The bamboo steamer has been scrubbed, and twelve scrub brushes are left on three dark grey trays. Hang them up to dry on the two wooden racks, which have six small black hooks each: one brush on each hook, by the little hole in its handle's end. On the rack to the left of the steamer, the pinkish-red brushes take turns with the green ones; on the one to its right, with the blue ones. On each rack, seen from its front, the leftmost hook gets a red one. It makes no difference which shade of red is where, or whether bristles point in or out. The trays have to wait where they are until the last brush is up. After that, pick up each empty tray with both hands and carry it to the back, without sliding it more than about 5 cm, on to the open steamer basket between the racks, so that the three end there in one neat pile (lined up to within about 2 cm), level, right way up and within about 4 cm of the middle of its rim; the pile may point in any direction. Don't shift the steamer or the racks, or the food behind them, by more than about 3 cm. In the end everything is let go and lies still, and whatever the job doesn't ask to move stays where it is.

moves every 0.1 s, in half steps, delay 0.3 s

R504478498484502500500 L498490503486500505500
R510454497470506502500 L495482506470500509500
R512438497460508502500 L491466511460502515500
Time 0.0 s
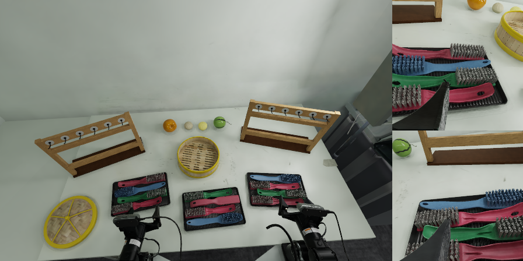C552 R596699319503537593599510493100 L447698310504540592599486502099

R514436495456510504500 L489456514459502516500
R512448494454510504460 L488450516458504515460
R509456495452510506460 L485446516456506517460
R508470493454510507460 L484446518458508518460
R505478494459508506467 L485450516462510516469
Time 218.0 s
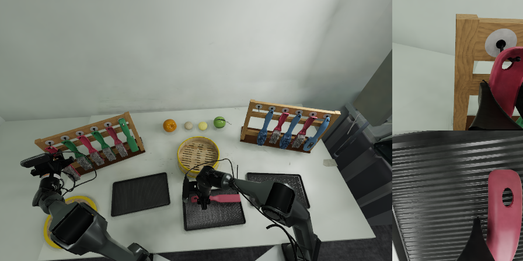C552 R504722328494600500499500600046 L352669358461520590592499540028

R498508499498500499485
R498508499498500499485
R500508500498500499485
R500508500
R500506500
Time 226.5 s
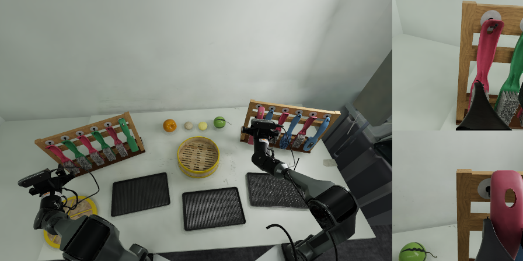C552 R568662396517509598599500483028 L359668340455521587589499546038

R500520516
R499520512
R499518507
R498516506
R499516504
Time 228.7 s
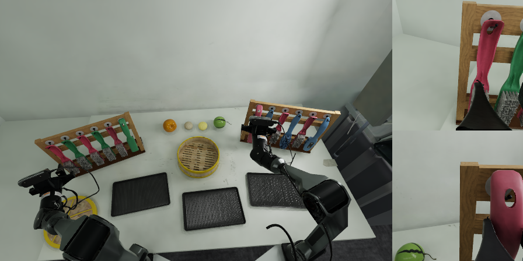C552 R569666402516511598599499484028 L359668340455521587589499546038

R504514501500502500490
R504514501
R506510499
R506504499
R507502498
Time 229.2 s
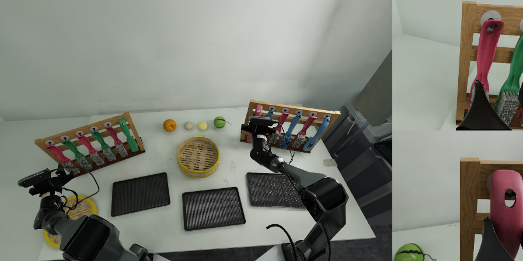C552 R569668404516511598599499484028 L359668340455521587589499546038

R507502498
R507502498
R504502498
hold
hold
hold
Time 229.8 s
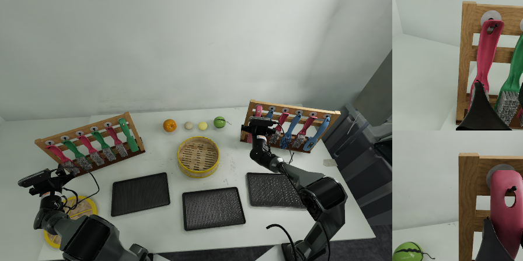C552 R569669403517511598599499483028 L359668340455521587589499546038

hold
hold
R500500500500500500514 L528504497499488494500
R498500499500500500512 L558508494497478490500
R498500499500500500508 L558512494497474490500
R498500493 L562516492495480491500
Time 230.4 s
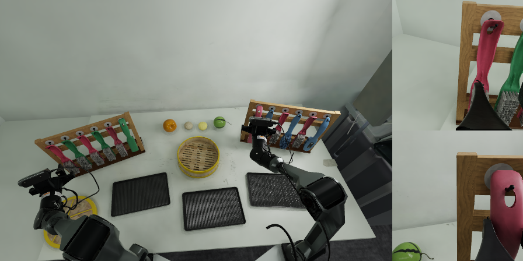C552 R569669403517511598599499483031 L360668340454521586588498547038

R497500488 L566522491493486489500
R496500482 L577524492493490487500
R497494485 L555520495495494491500
R493492474 L555522495493496492485
R490490461 L565524495493500489485
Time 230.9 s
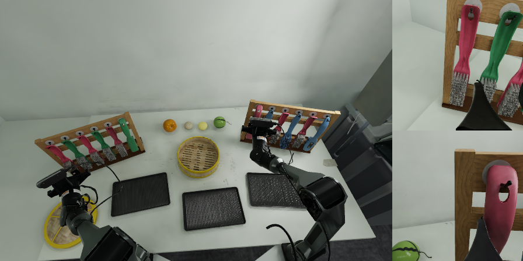C552 R570670402518512598598497482039 L376670339446526580581492558038

R490492451 L579528493491502488493
R493492464 L558522494492502491500
R490500454496492505500 L558524494492504491500
R486508440491484508500 L566526496493506489500
R481514427486476512500 L579530496491510488500
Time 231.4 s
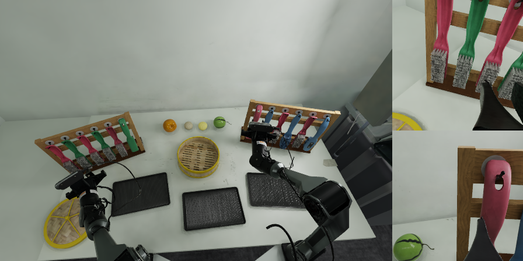C552 R568669396517511598598497483039 L390674338448532579580487558024

R481510447490480510500 L556524496492506491500
R478518447487478510500 L558526494492510491500
R477524442484478510500 L568528495490514490500
R474532429480474512500 L581532494489516489500
R478524447485480509500 L559526496490512490500
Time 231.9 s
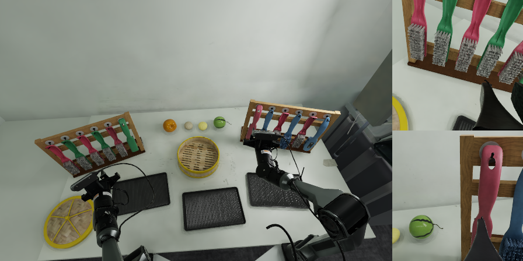C552 R567671385507518598600502493039 L403678337455538581582482554024

R478528447484480510485 L559528496489512489500
R479532443481480511485 L568530495487516487500
R477538432479476511492 L581534494487520485500
R479530448483482509500 L558526494489514489500
R481532447483482509500 L559528493486514489500
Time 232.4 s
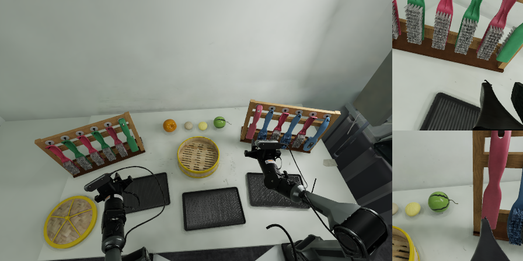C552 R564677373493529596600509505025 L418682336468546583587479545024

R480538441479482511500 L567530492484518488500
R479544433474480510500 L576534491481522488500
R479548430471480511500 L579536490479524488500
R480552428467480510500 L581538490476526489500
R482546435470482509500 L572534493477524490500
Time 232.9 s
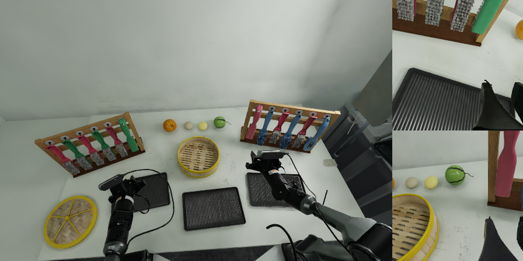C552 R561685361479540589597517515024 L432688335484555582590473536024

R482548435468484508500 L572530493476524492500
R485550435464486507500 L576532494472524493500
R488544445469488504500 L565530495475522496500
R488544447465488503500 L566532493472522496500
R488544447463490502500 L572536493470522497500
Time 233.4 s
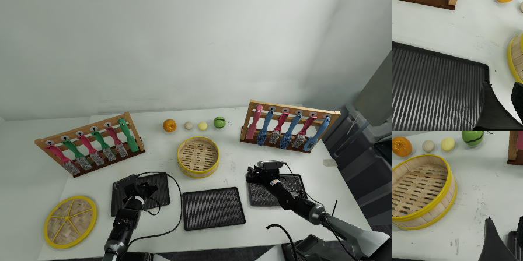C552 R557694348466556576594527522024 L449694333503567574592469524024

R490536454468492503500 L562530492473520499500
R488532460464494500500 L563534491470520499500
R488532463462494496500 L568540487467520500500
R491526470467496497500 L559532490472518501500
R493528474467496494500 L555534488472518501500
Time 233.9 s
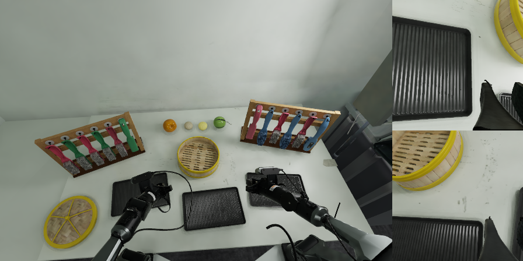C552 R555703338461571558592532521024 L462701332514580559594470518024

R493526479467496494500 L554536486470518502500
R495522481469498494500 L554536486472518503500
R497516485477498494500 L537526488479514504500
R497512488479498494500 L527524488482510504500
R496508492481498495500 L521524489483508505500
